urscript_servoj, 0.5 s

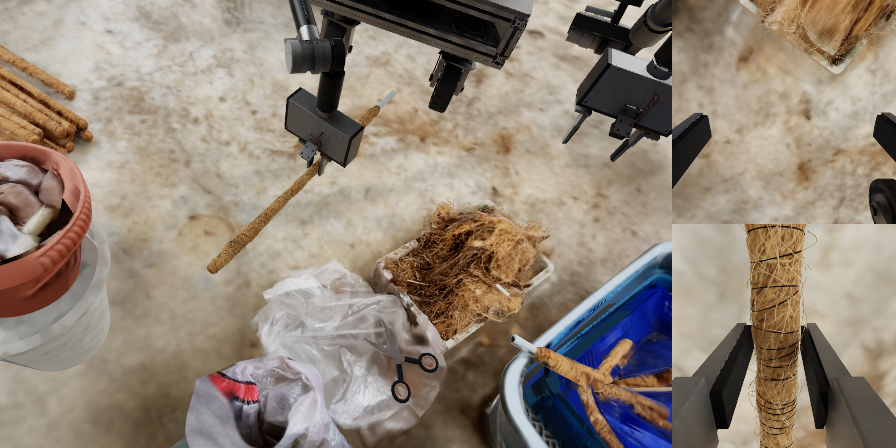R joints 150 -101 -145 -28 41 81 51, 535 -61 92, -1 0 -100, -29 -96 0, 22. L joints -112 -88 104 -111 -9 132 -17, 470 410 330, 0 0 -100, -2 -100 0, 82. Camera 1187 74 878, -56 -5 -83, -31 94 16
servoj([2.6124, -1.7692, -2.5269, -0.4921, 0.7207, 1.4170, 0.8900]) # right
rq_move(187) # right
servoj([-1.9581, -1.5319, 1.8075, -1.9410, -0.1644, 2.3049, -0.2990]) # left
rq_move(1) # left

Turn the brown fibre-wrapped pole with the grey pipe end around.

servoj([2.5987, -1.6861, -2.4905, -0.6195, 0.7122, 1.4598, 0.6751]) # right
rq_move(255) # right
